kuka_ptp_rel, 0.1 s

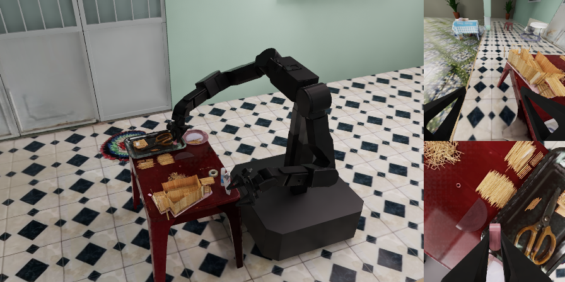R joints -48 42 59 -79 -59 10 62, 516 -233 70, 28 23 -93, 65 -76 1, 18. L joints -6 -17 14 110 23 -7 -39, 422 334 129, 93 -2 -36, -1 -100 3, 99. Camera 910 1424 1223, -28 -78 -56, -94 34 0

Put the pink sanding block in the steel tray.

R: PTP_REL {A1 -1.17, A2 -1.21, A3 0.04, A4 3.52, A5 0.25, A6 0.11, A7 -0.46}
R: GRIP(11.7)
